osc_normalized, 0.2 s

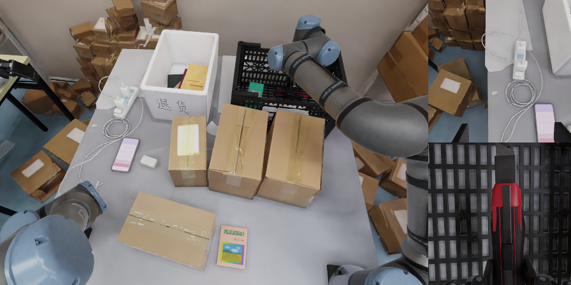R 731 -269 113, -12 -3 -99, -99 -2 12, 35. L 378 557 426, 47 0 -88, 0 -100 0, 88. Camera -42 -47 902, 51 7 -86, 14 -99 0

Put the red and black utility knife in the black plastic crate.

[-0.017, -0.012, -0.067, 0.000, 0.000, 0.000, 1.00, 0.000, 0.000, 0.000, 0.000, 0.000, 0.000, -1.00]
